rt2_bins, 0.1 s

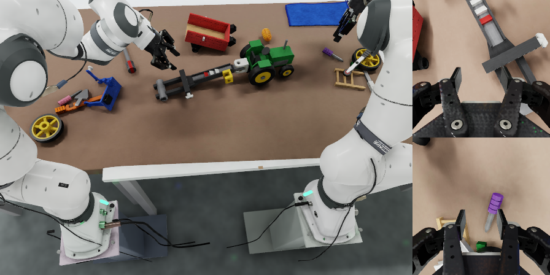R 584 -548 97, -25 30 -92, 87 -35 -35, 46. L 491 90 100, -2 -57 -82, -96 24 -15, 58. Camera -235 17 914, 44 -3 -90, -6 -100 0

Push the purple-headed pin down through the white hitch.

0 128 128 128 129 128 128 120 131 138 128 134 126 115 85
